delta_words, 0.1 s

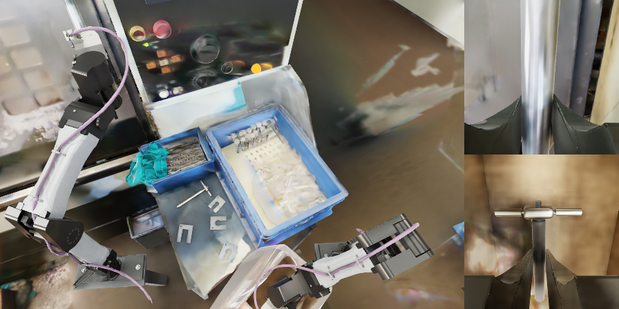R 170 1021 -6, -28 90 -33, -70 5 71, 13. L -373 541 556, -46 10 88, 89 7 46, 26. Camera 1068, 0 89 46, 100 0 0

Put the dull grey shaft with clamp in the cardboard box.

R left 10 up 1 away 3 tipleft 3 close 13 L right 18 down 1 away 7 tipaway 1 cw 4 tipright 3 close 26
